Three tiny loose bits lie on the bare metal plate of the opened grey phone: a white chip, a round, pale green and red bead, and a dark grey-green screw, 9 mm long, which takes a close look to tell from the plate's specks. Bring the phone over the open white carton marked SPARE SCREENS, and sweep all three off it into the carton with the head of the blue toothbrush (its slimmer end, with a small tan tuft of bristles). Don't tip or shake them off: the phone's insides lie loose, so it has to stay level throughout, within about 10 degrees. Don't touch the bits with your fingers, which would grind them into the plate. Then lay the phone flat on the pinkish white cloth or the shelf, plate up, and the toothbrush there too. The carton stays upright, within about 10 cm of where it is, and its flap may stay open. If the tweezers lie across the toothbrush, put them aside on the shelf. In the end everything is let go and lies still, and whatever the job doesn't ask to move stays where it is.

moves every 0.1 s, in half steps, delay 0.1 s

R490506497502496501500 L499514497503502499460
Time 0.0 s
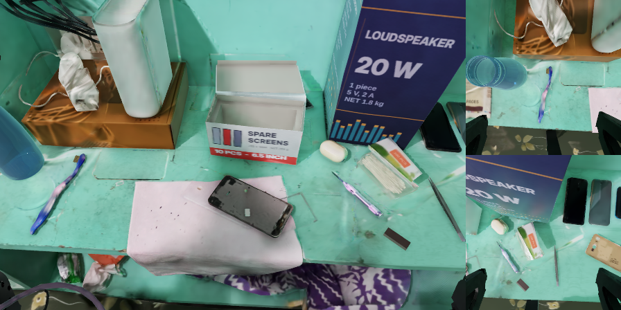C550 R590555343502587550600498500090 L410557341498588547600501502090

R481512497502492501500 L499526493504504500460
R455528491507482504500 L499556490516510500464
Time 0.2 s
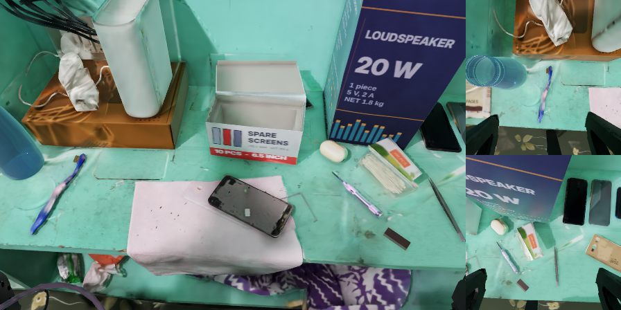C550 R590557343501587549600498500090 L410561341499589545600500503051

R430536491513472505500 L498568495530518500484
R395548489523458508500 L497594496545528501491
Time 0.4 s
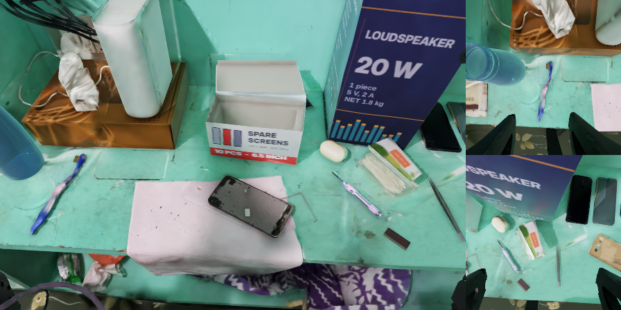C550 R585561341498587549600499506090 L409569337500589546600499501036

R374552493530450512500 L499602506557538504500
R358560494534444514500 L496614507562540506500
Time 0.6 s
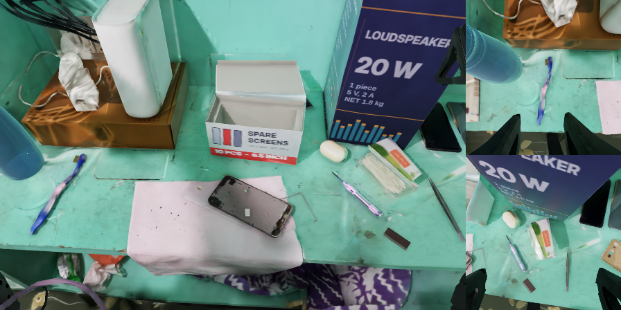C550 R576567339490585552598500519090 L409581333504585552600498497035

R353560498534442516500 L494612511563542509500
R349560498535442519500 L492606511555536512500
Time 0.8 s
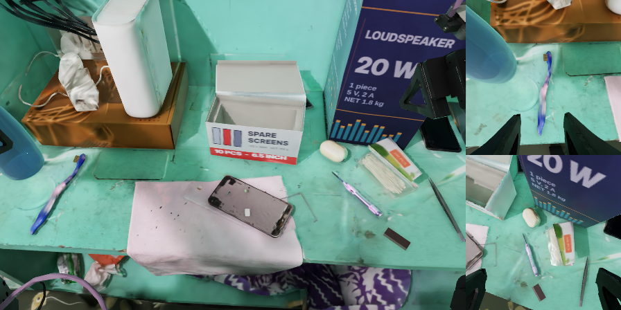C550 R564575336479582554594501535090 L408595330508580560600497491035

R349558498534444521500 L491598513548530512500
R344554495534444521500 L493580517537522511500
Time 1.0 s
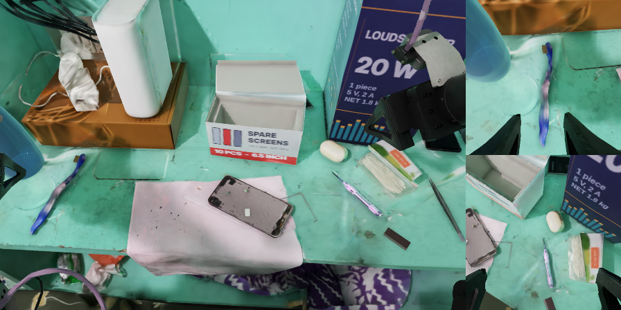C550 R553583334468578553586501550090 L408608327511575565599497486035

R342550494535444523500 L494568515529516509500
R345552493534446525500 L497544514520512504500
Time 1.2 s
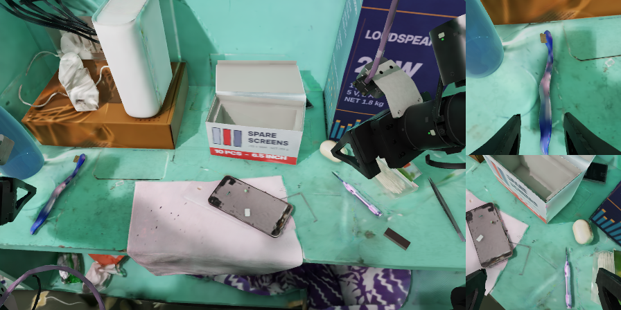C550 R541591331457575551577501564090 L408616326513573567599498484035

R352556493531450526500 L501530507513508500500
R374564493526458523500 L501506512512506502500
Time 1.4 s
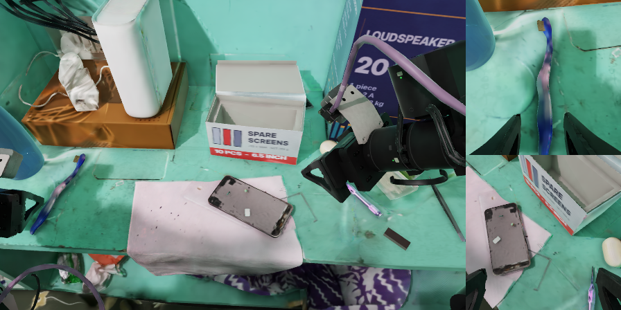C550 R530599329448571547567500575090 L408622325514573567599496483035

R394564495524464522500 L500492513512506502500
R423558499520474518500 L501488512511506501500
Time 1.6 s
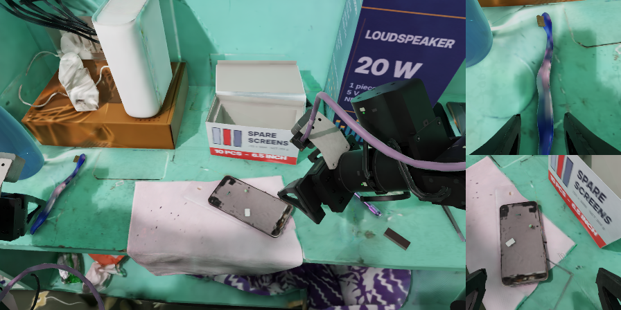C550 R523609327442570542559500581090 L408622326514572568599498483035

R442552498515480515500 L504490509509506500500
R461534497510486510500 L504490509509506500500
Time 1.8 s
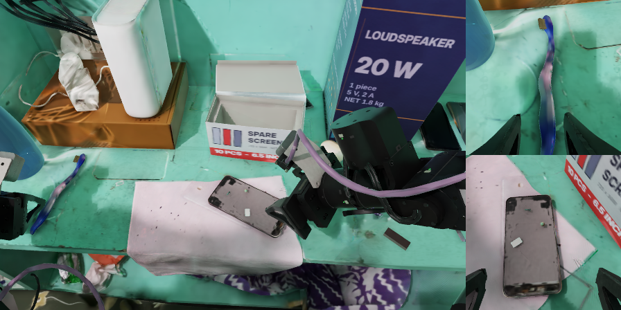C550 R519616325440569540555500583090 L408622326514572568598498483035

R474526493505488507500 L504490509507504499500
R481506494503490506500 L504494505505504498500
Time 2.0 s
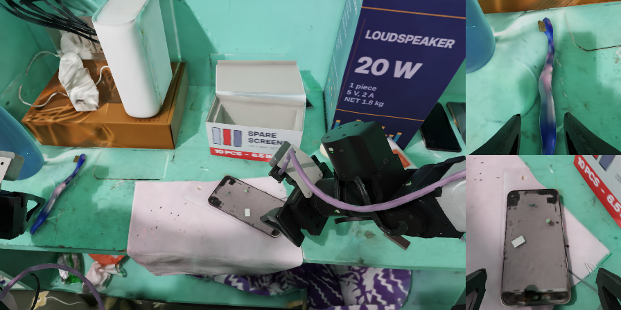C550 R518620325439569539554500584090 L408621327514570570598498482035

R484498496503492506500 L504496502
R487496495503494504500
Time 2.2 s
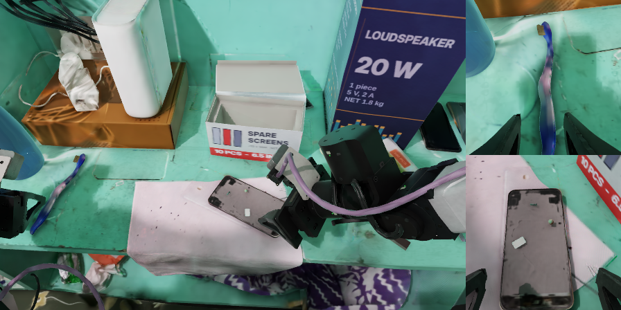C550 R517620325438568539553500585090 L408621327515570570598498481035

R489498494503494504500
R493500492501494503500
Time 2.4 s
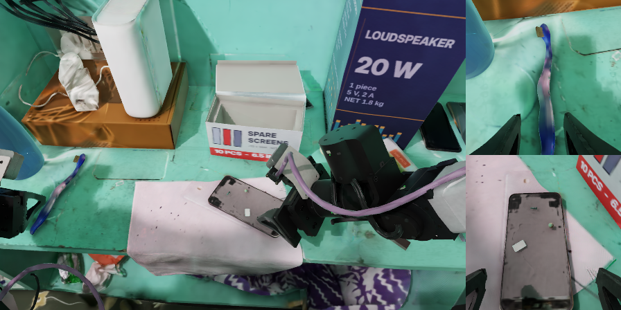C550 R517620326438568539553500585090 L408621327516569571598498480035

R495500493
R495502493
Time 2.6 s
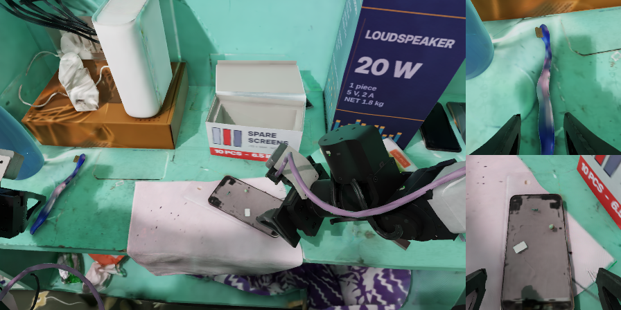C550 R516619325437567539552499585090 L408621327516569571598498480035

R497502494
R498502495
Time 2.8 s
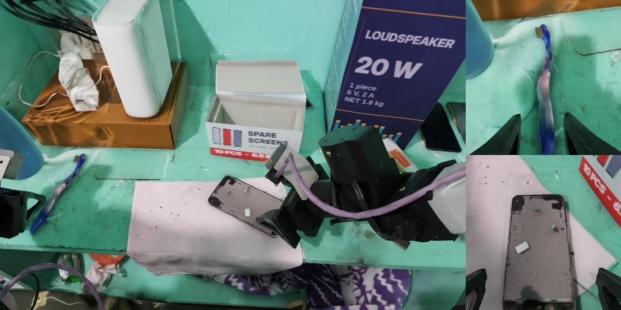C550 R516620325436567538551500586090 L408621327516569571598498480035

hold
hold
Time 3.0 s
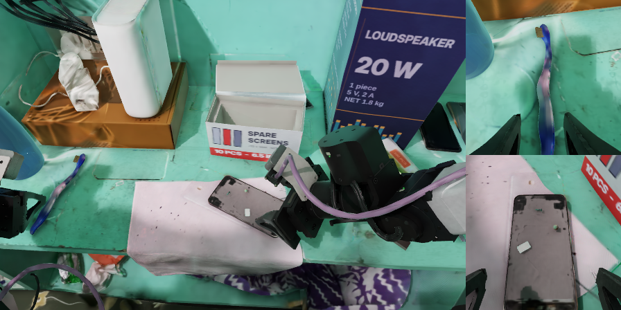C550 R516620325436567538551500586090 L408621327516569571598498480035

hold
hold
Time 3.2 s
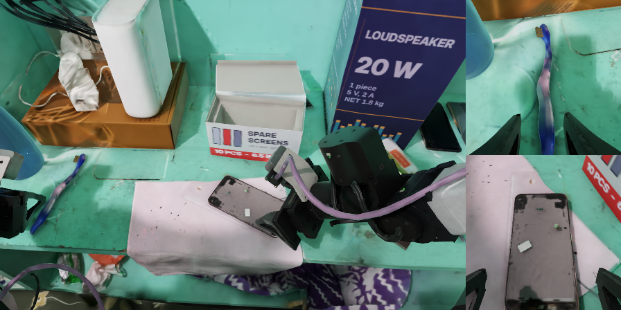C550 R516620325436567538551500586090 L408621327516569570598498480035

R500504500 L501506498
R501510498499500497500 L501512498
R503522499497498496500 L498524499501498503500
R504530497497498494500 L497534501504498505500
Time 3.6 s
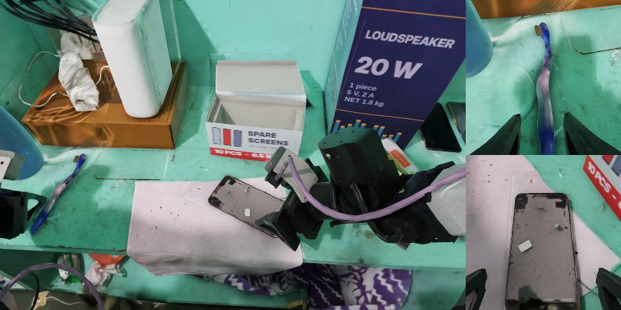C550 R516621324436567537550500586090 L409622327516570570598497480035

R504530500 L495534502506498506500
R503520504 L490526506507496508500
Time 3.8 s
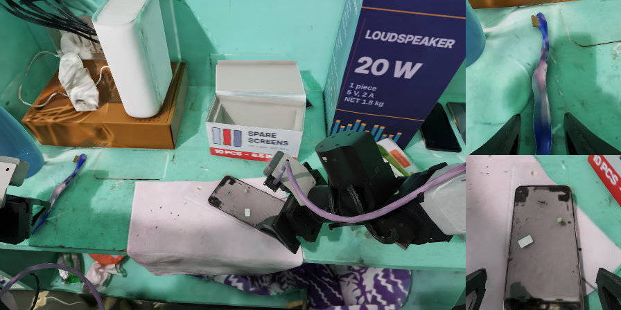C550 R516624323437570535550501587090 L410627325517570569598496480035

R499514506 L486514513510496510500
R498510508 L486508513509498509500
